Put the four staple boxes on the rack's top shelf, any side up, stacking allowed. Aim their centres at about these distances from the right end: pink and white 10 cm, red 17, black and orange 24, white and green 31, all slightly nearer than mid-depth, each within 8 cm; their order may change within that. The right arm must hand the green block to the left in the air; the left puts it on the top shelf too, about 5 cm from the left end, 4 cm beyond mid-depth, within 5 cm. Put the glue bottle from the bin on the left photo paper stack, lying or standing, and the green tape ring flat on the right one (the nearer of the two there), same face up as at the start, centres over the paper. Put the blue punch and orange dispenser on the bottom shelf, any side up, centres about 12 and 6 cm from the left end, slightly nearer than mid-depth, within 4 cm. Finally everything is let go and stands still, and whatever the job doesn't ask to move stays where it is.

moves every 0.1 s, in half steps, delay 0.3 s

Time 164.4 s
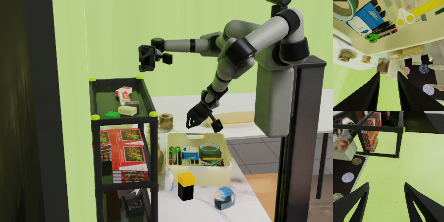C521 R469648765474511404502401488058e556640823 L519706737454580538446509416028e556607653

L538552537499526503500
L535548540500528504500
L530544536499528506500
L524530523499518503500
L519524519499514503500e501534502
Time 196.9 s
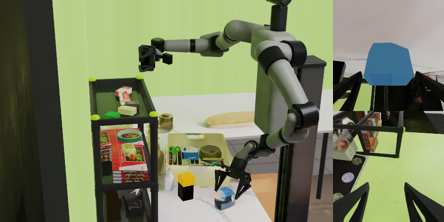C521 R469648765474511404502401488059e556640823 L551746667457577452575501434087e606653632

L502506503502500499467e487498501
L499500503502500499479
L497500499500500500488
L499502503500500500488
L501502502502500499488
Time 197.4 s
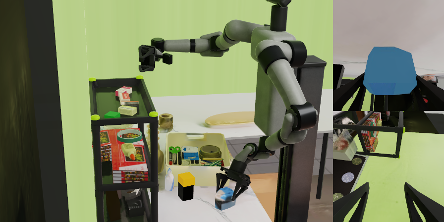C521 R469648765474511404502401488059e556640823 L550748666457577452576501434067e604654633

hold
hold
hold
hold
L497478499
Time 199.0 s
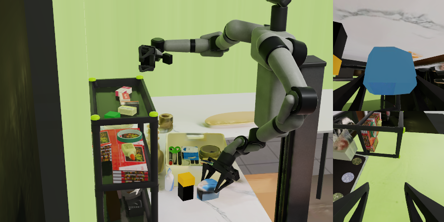C521 R469648765474511404502401488059e556640823 L533733655446573458565504424067e601638626

L450490470496510505490
L443492465498512504490
L432490456496512505490e494502499
L445484469497508507490e499506498
L455492474498508504490
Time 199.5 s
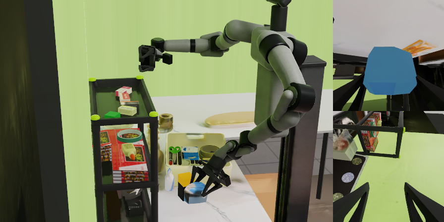C521 R469648765474511404502401488059e556640823 L521732647441570461557502418067e599635625

L460506474497512499490
L439496456495510503490
L445484473497508507490
L447486477499508506490
L441492471499512503490
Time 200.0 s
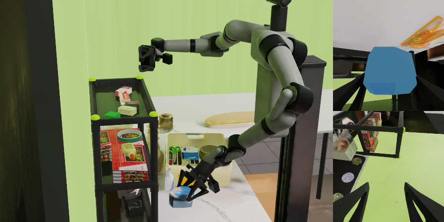C521 R469648765474511404502401488059e556640823 L508731638435567465549502413067e597636625

L431490459498512504490
L446484471498508504490
L448492478498508504490
L441498474498510501490e480528513
L435496465497510502490e476532515
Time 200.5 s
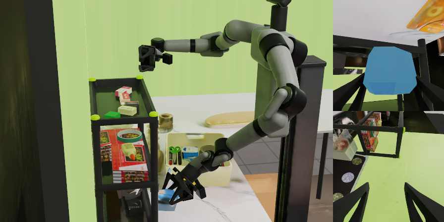C521 R469648765474511404502401488059e556640823 L494729630430565469542502409067e592638626

L435504472498508501490
L439522482502506496490
L454516494
L459514502503502498490
L461518501505502497490
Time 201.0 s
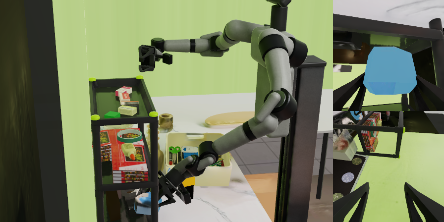C521 R469648765474511404502401488059e556640823 L480729622428564474536501407067e585643630

L467518497504500495490
L475516506504500495490
L477514508506502494490
L480512506506500494490
L483508504
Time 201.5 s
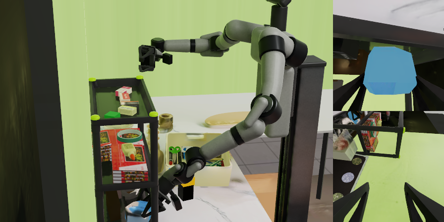C521 R469648765474511404502401488059e556640823 L473735622431569477535504407067e576649637

L484504505503500498490
L489506505504500495490
L488502503
L485502507503502498490
L488504508504502495490
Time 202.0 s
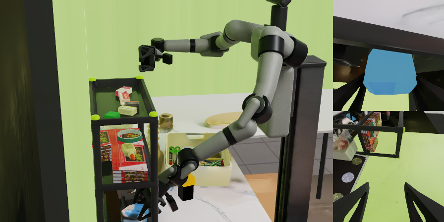C521 R469648765474511404502401488059e556640823 L470739623434572480536507407067e571651642

L491502501
L491496501500500500514
L496496500498500501514
L498496497498500501511
L498498497
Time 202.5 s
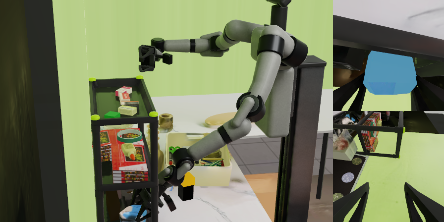C521 R469648765474511404502401488059e556640823 L468741624437575482536508407068e566651646

L497496499
L500498496
hold
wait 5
L503496501
L506490501
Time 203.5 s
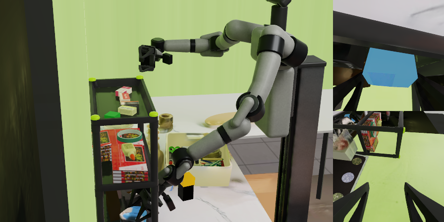C521 R469648765474511404502401488059e556640823 L467740624436575482536508407079e566651646

L509486504
L515488498
L515488498
L516486499
L518484503
L520484502
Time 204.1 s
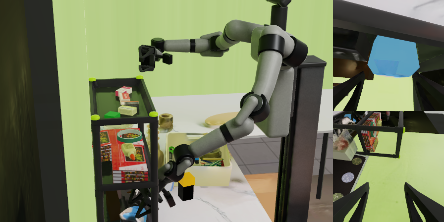C521 R469648765474511404502401488059e556640823 L467737626435574483535509407079e569649642

L541474505501500497500
L559464510501504497500
L572470513500510500500
L578484507498514501500
L583496516499516498500
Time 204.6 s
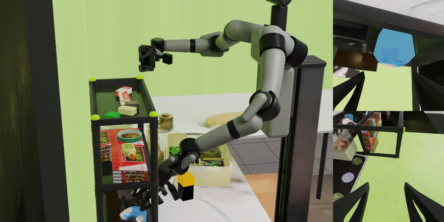C521 R469648765474511404502401488059e556640823 L473730628435574484533509406079e577644635

L555502512501510497500
L545488519503516501500
L552474529504524502500
L561472537504528502500
L560474528502528503500e544464484
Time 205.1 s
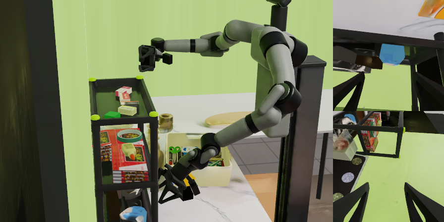C521 R469648765474511404502401488059e556640823 L488726632433574491523508403079e589635626

L556468536502532506500e543466485
L543480530502524503500
L548492534502526503500
L550488549503534505500
L552490559503538508500
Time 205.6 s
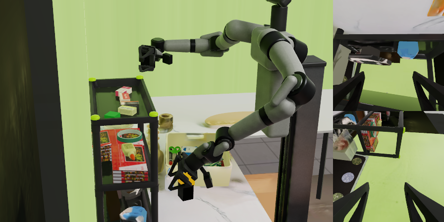C521 R469648765474511404502401488059e556640823 L498718640429570508500511401079e597627622

L547494555501538509500
L542502559503538508500
L539506561503538508500
L533510560502538511500
L529516557501538509500
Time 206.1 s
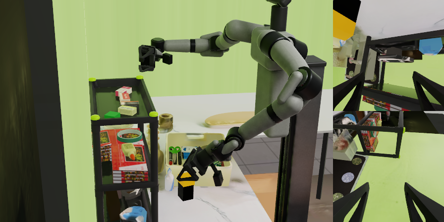C521 R469648765474511404502401488059e556640823 L510715652430565530468509406079e601623622

L521516537500524504500
L515516531500520504500
L503506527498522508500
L491498527498524511500
L481488519499516510500
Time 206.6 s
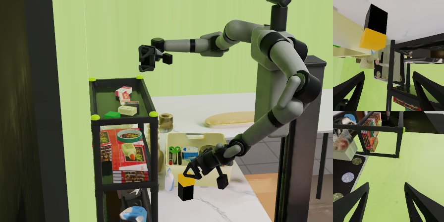C521 R469648765474511404502401488059e556640823 L518719664438561549443507418079e600625623

L496500517500514504500
L507508515499514503500
L511512517499512503500
L502506515499512503500
L498504511499510506500
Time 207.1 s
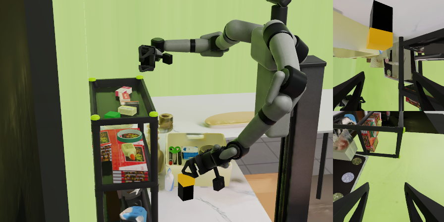C521 R469648765474511404502401488059e556640823 L518720669442558557431502428079e591623626

L503504512498510504500
L509508514499510503500
L501502509499508503500
hold
hold
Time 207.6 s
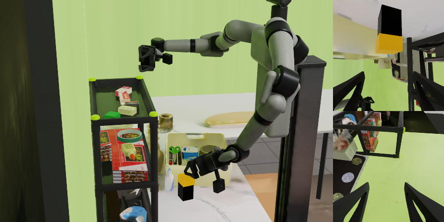C521 R469648765474511404502401488059e556640823 L520722672446557562425501434079e586623628

L502504499
L503504498
hold
Le492496505
Le492496505
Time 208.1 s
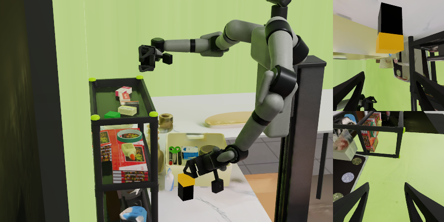C521 R469648765474511404502401488059e556640823 L520722673447556563423499436079e585623629

L496498500
L493496500
hold
hold
hold
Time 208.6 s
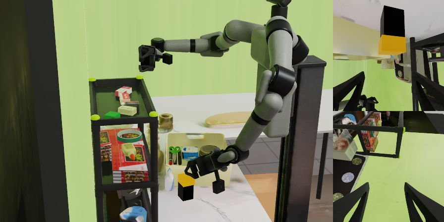C521 R469648765474511404502401488059e556640823 L521722673448557564422500437079e584623629

hold
hold
hold
hold
hold
